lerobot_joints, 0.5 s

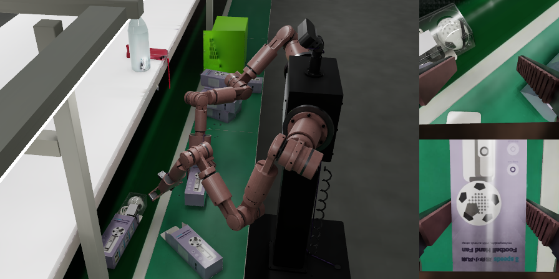R joints -40 110 74 -53 24 86 -50, 365 65 60, 0 37 -93, 100 2 0, 77. L joints -107 -97 111 -115 -10 95 -4, 486 212 91, 40 -38 -84, -63 -77 5, 80. Camera 114 1551 1291, 11 -82 -56, -99 -14 0
{"right_j1.pos": -40.2, "right_j2.pos": 109.7, "right_j3.pos": 73.7, "right_j4.pos": -53.3, "right_j5.pos": 24.1, "right_j6.pos": 85.7, "right_j7.pos": -49.8, "right_grip.pos": 95, "left_j1.pos": -107.4, "left_j2.pos": -96.8, "left_j3.pos": 111.2, "left_j4.pos": -115.4, "left_j5.pos": -10.4, "left_j6.pos": 95.2, "left_j7.pos": -4.4, "left_grip.pos": 98}

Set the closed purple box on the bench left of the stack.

{"right_j1.pos": -39.6, "right_j2.pos": 109.6, "right_j3.pos": 73.8, "right_j4.pos": -54.8, "right_j5.pos": 24.3, "right_j6.pos": 87.4, "right_j7.pos": -49.2, "right_grip.pos": 90, "left_j1.pos": -110.0, "left_j2.pos": -98.7, "left_j3.pos": 112.1, "left_j4.pos": -111.7, "left_j5.pos": -5.6, "left_j6.pos": 96.8, "left_j7.pos": -9.1, "left_grip.pos": 100}
